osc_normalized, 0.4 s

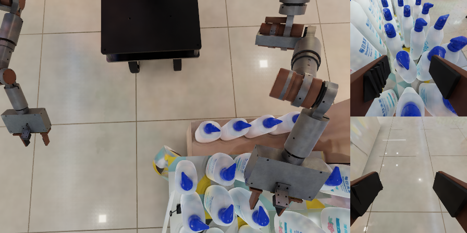R 659 -473 -94, 72 -1 -69, -1 -100 0, 72. L 881 289 278, 73 -22 -64, -28 -96 0, 55. Base. Camera 770 81 861, -19 1 -98, 6 100 0

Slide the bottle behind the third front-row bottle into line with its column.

[0.000, 0.000, 0.000, 0.000, 0.000, 0.000, -1.00, 0.028, 0.027, -0.004, 0.001, -0.002, 0.013, -0.55, 0.000, 0.000, 0.000]
